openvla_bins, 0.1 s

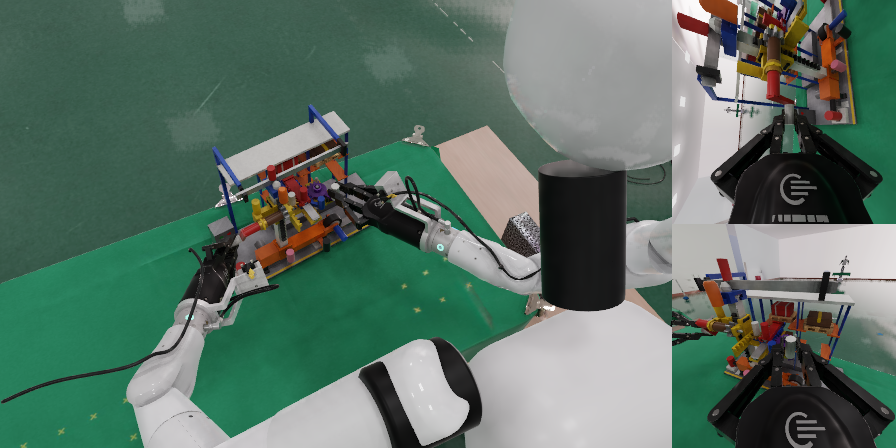R 1 -72 1248, -78 -39 49, 61 -65 45, 21. L -216 39 1211, 11 -51 85, 26 84 47, 15. Camera 1196, 0 -57 -82

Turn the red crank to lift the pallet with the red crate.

128 128 128 128 128 128 52 128 128 128 128 128 128 0
